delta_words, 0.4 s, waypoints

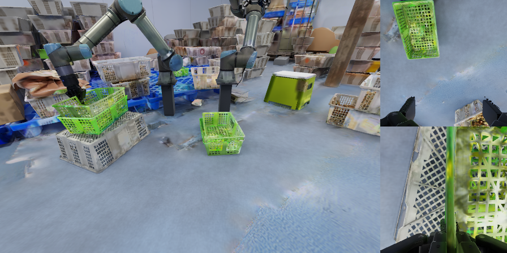R -652 325 898, 15 99 -3, 97 -15 -19, 8. L 327 -94 980, -2 89 -46, 100 -2 -8, 87. Camera 626, -1 48 88, 100 3 0

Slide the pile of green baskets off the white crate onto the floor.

R right 136 up 13 near 23 ccw 4 tipleft 1 close 8
